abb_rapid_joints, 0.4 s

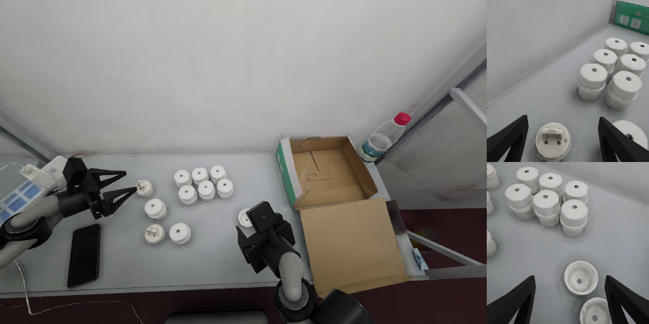R joints 20 55 -2 -148 40 43 3, 421 -131 119, 71 42 -56, 52 -85 2, 60. L joints -14 56 -27 -98 41 1 -31, 537 186 113, 60 -71 -38, -76 -65 1, 60. Camera 299 -96 579, 53 -5 -84, -4 -100 3
T_ROB_R: MoveAbsJ [19.5,54.9,-1.8,-147.8,39.9,43.0,2.8], vmax, fine, tool0;
T_ROB_R: g_MoveTo 60.1;
T_ROB_L: MoveAbsJ [-14.3,56.3,-27.0,-98.0,40.8,0.9,-31.5], vmax, fine, tool0;
T_ROB_L: g_MoveTo 59.9;

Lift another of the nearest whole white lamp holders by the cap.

T_ROB_R: MoveAbsJ [13.5,52.6,-7.8,-147.9,39.5,48.2,3.5], vmax, fine, tool0;
T_ROB_R: g_MoveTo 61.4;
T_ROB_L: MoveAbsJ [-13.1,60.3,-27.3,-101.9,42.9,-1.8,-32.7], vmax, fine, tool0;
T_ROB_L: g_MoveTo 61.0;
